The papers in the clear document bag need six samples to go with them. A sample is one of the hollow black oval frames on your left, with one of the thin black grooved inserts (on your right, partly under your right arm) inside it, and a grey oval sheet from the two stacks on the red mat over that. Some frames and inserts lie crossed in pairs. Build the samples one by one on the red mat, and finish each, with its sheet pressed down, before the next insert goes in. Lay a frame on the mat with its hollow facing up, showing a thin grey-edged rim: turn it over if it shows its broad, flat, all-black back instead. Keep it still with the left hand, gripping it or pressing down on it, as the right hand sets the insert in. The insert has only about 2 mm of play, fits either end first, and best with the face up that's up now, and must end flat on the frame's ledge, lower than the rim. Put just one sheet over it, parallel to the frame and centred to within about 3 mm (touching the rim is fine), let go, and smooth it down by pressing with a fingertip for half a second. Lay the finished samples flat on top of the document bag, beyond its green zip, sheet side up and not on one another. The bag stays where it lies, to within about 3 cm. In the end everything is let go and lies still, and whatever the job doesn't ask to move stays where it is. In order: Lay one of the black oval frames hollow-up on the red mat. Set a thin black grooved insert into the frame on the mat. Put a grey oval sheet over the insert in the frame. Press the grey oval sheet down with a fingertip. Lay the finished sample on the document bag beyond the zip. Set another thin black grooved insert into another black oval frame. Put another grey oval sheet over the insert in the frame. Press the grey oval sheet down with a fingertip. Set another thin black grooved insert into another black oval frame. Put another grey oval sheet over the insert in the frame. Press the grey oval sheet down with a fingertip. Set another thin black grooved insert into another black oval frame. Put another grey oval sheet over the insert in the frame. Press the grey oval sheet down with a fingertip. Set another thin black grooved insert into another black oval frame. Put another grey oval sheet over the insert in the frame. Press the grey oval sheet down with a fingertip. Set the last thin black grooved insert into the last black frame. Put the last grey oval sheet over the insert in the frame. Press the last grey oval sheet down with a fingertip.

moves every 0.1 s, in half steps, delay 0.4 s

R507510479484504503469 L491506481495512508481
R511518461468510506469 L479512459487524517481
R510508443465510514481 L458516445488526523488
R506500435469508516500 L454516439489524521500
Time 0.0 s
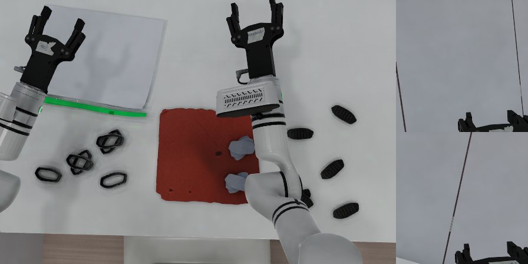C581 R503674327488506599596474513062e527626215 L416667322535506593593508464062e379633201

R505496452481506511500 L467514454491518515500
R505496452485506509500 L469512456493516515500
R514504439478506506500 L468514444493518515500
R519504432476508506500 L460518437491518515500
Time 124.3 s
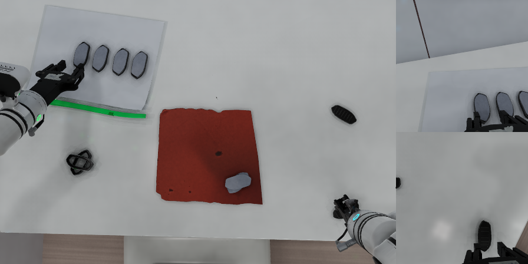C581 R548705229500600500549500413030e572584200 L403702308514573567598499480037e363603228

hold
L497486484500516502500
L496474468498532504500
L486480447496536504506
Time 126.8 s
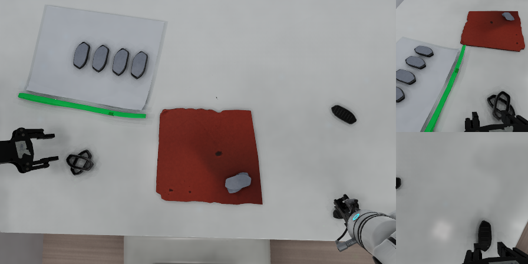C581 R548705229500600500549500413030e572584200 L396699261557581512517502401042e346595214

L501504488498526502500
L503502492498524502500
L502504494498512502500
L499508492
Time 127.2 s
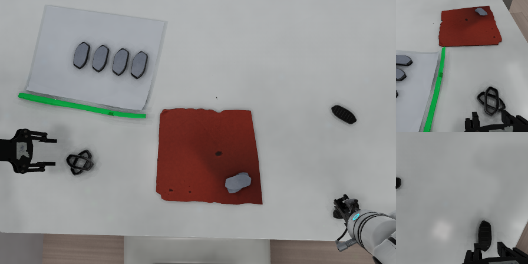C581 R548705229500600500549500413030e572584200 L396700259557582498495501400042e352597221

L499506490
L500504494
hold
hold
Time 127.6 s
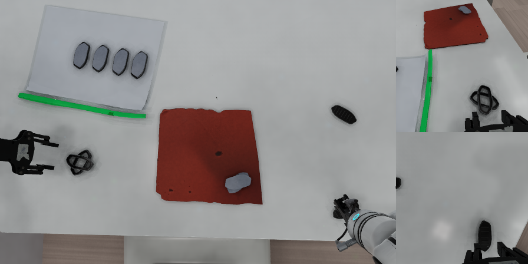C581 R548705229500600500549500413030e572584200 L395700257555583490483500401042e356599225

hold
hold
R512514505 L520512495
R523526512 L537526491
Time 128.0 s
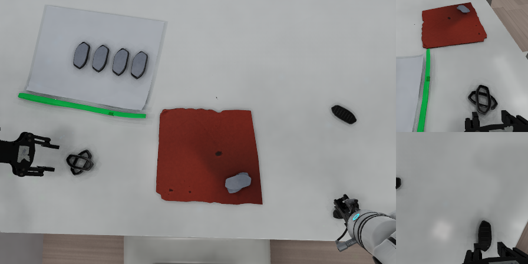C581 R548705229500600500549500413030e572584200 L395701256555583490483500401042e356599225

R525530512 L539530489
R519530511 L530528492
R510524505 L518522497
R506518502 L508518499
R500512500 L500512500
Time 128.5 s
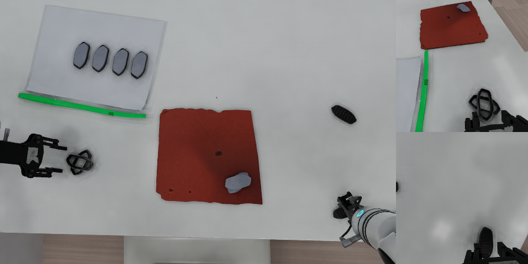C581 R550708230500600500549500413030e571586201 L400704255555583490483500401042e357600225

R500508498 L502506500
R500504498
hold
R500502498500502500485 L502498500500500498479
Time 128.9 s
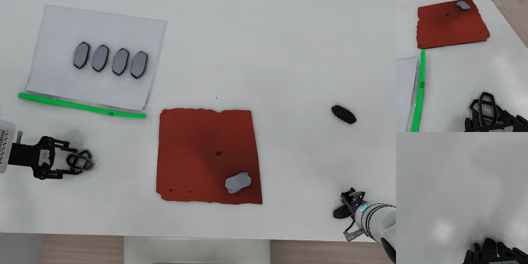C581 R552713232500600501549501413030e570589201 L403709254555583490483500401042e359604225

R500502498500502500485 L502498500500500498479
R500502500500500500490 L502500502500498500486
R500500500500500500495 L500500500500500500492
R500492500500500500495 L498490500502500500492
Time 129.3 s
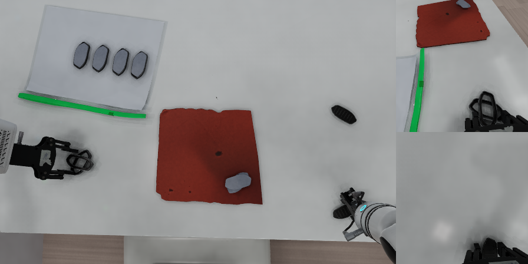C581 R552713232500600500549501413028e570589201 L403709254555583490483499401039e360604225

R500482500500500500495 L498480500500500500492
R487470509500500500505 L514468501500490500490
R471464520 L530462504500478500490
R452470535 L550468501502478500490
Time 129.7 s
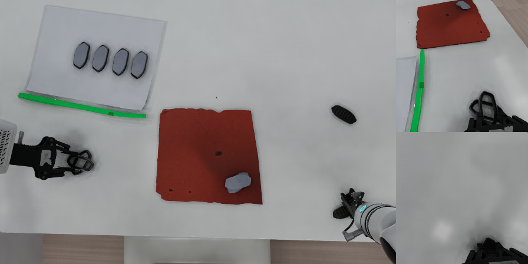C581 R552713231500600500549501413021e570589202 L403709254555583490483500401030e359604225

R445476540 L562480498502480500490
R450484534 L554486498502486500490
R450488532 L554492500502488500490
R446490536 L565496506502486500490
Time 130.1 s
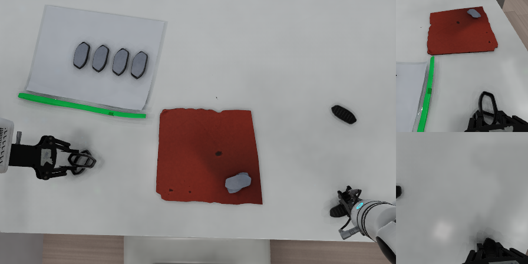C581 R549708233500600500548500412021e570586203 L408703255556583496494499400030e353597223

R437488542 L576494503502488500490
R458492529 L554494502502494500490
R460494529 L556498502502494498490
R452494533 L564504504500486500490
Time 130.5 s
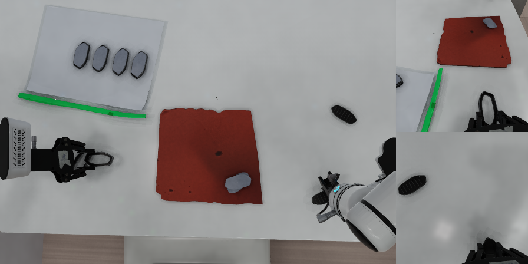C581 R539705240500600500548500412021e567588210 L419701256555583504508499400030e352593223

R437492542 L580502500502486500490
R458494527 L556498502504494500490
R458496527 L556502500502494498490
R450496532 L564510504500484500490
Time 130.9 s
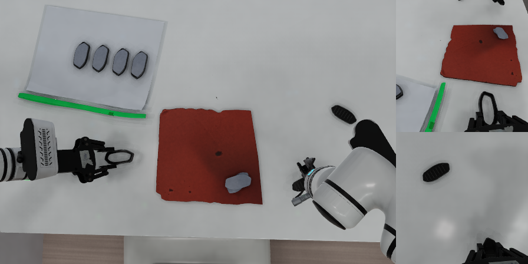C581 R529704247500600500548500413021e562590217 L431701256555583509518499402030e357591229

R440494536 L574508499502486500490
R443494538 L576510499502486500490
R441496538 L574516501500480498490
R460496525 L550510497502488498490
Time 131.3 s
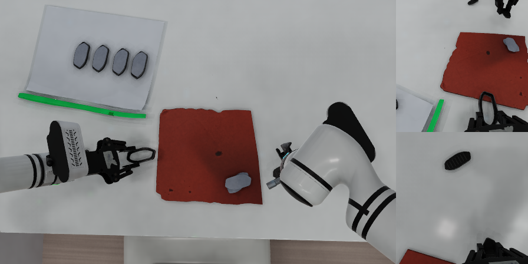C581 R520703253500600500549500413021e555592224 L442703257553583515528499404030e368590237

R465498520 L536512498502486500490
R462498525 L534520502500478502490
R452496527 L534520496500488500490
R459498523e461514515 L520518495
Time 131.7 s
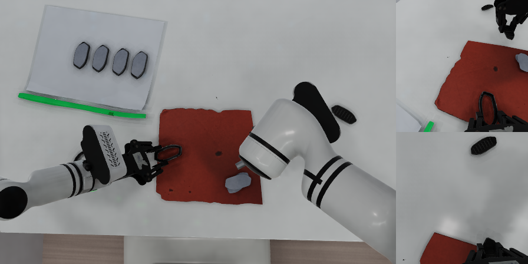C581 R508702260500600501549501413021e546595231 L456705258551583522541499409030e386590244

R467498518e465514510 L506512502
R467498518 L502508500
R473498516 L502504498500500500514
R475498512500498500500 L500502498500500500507
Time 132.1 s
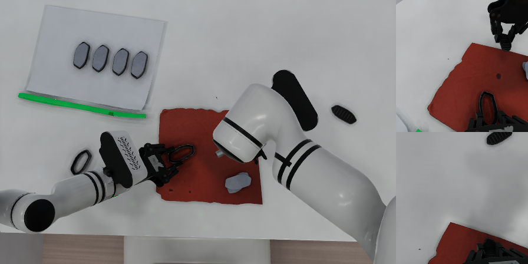C581 R501702265500600500549500413021e539596235 L462709258548583527550500413030e395593244

R479498510 L500500498503500492500
R479498510 L500500500509500483500
R480498507 L492502501509498481500
R480498507 L492502501509496483500
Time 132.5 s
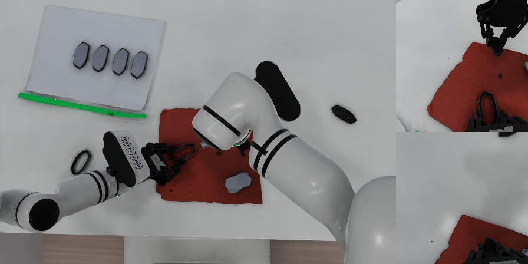C581 R495702268500600501549501413021e533598237 L462710258548583528550500413035e394596243

R488498505 L492504501505496492500
R488498505 L494504500500496496485
R486498503 L498500504500498498485
R484498503 L498500502500500500490
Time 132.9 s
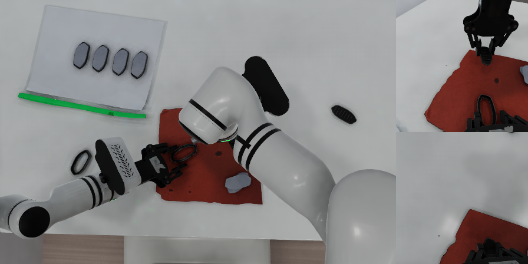C581 R491702270500600501550501413021e529598238 L463709258558575532548500412037e385603239

R486498501 L498502500500500500493
R486498501 L498504500500500500493
R486498501 L498504500500500500493
R492498501
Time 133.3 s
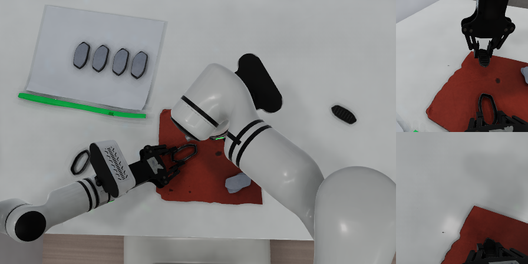C581 R489702271500600501550501413021e526598239 L463710258559573534550500413029e380607236

R496498500
hold
R498498498
R496498498
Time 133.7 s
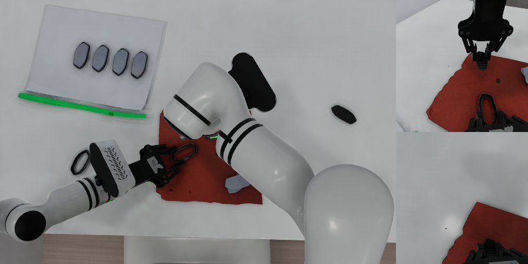C581 R487702271500600501550501413021e524598240 L463710258560573534549500413029e380607235

R498498498
hold
hold
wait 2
R479498489
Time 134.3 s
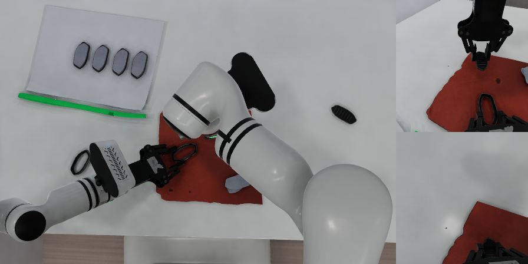C581 R486702271500600501550500413021e524598240 L463710258560573534549500413029e380607235

R458498477
R446502470
R452504471
R460504477
R479504485
R485504489
